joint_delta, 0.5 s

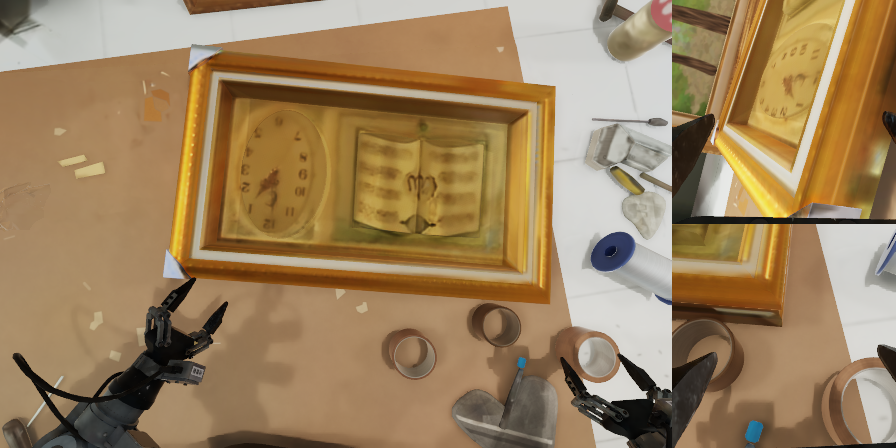R joints -105 53 44 98 29 -18 -17, 312 -419 134, 65 13 -75, 18 -98 -1, 101. L joints 96 -50 -13 -85 41 -19 -22, 336 251 137, 85 -40 -34, -47 -31 -83, 101. Camera 436 52 701, 8 0 -100, 13 -99 1

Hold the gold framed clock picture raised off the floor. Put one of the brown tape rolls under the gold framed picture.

R496494498454497505491500 L426509558622698495393500
